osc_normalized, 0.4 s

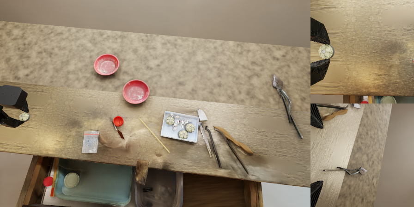R 261 -437 167, 74 32 -59, 37 -93 -3, 95. L 316 498 63, 0 0 -100, -100 3 0, 31. Camera 172 39 654, 37 4 -93, 10 -99 0

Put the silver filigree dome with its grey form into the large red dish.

[0.000, 0.000, 0.000, 0.000, 0.000, 0.000, -1.00, 0.126, -0.113, 0.012, 0.002, 0.003, -0.016, 1.00]
